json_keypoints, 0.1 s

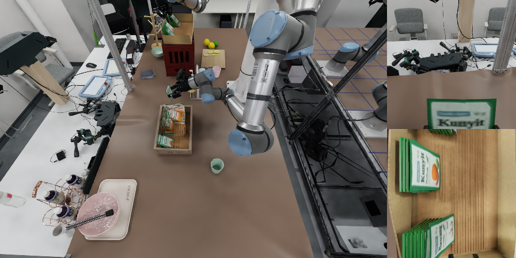R 610 -288 454, -34 0 -94, -94 1 34, 24. L 572 272 239, 84 -10 -53, -11 -99 0, 75. Camera 382 1113 1013, 2 -57 -82, -100 -3 -1
{"right": {"points": [650.4, -288.3, 566.4, 630.6, -288.1, 446.0, 588.8, -287.7, 461.1]}, "left": {"points": [471.3, 283.7, 303.1, 566.6, 225.1, 238.9, 577.4, 319.3, 239.0]}}

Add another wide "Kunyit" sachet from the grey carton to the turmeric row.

{"left": {"points": [464.1, 167.5, 359.5, 561.7, 113.6, 303.5, 574.9, 181.2, 303.7]}}
